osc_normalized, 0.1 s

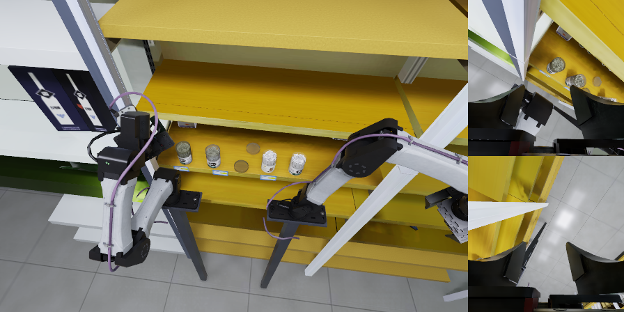R -55 -602 173, 31 -38 -87, -90 -42 -14, 78. L 65 263 236, 80 27 -54, 48 -83 30, 87. Camera -421 -54 841, 61 8 -79, 12 -99 0

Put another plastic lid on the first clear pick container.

[0.000, 0.000, 0.000, 0.001, 0.002, -0.004, -0.79, 0.006, -0.004, -0.004, -0.002, -0.002, -0.012, -1.00]
